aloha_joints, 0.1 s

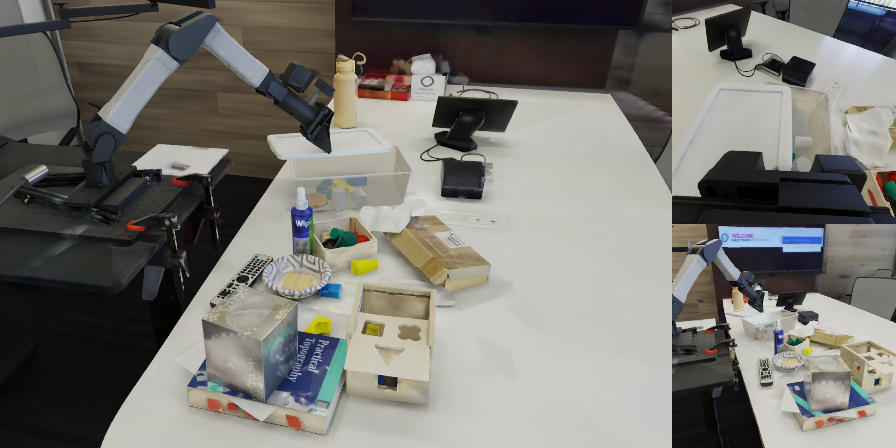R joints 44 137 93 3 16 9, 444 373 157, 70 30 -65, 44 -90 6, 18. Camera 704 -1005 726, -14 85 -50, 99 16 0
[0.765, 2.397, 1.614, 0.049, 0.276, 0.163, 0.25]

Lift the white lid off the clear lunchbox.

[0.801, 2.370, 1.678, 0.039, 0.301, 0.197, 0.00]
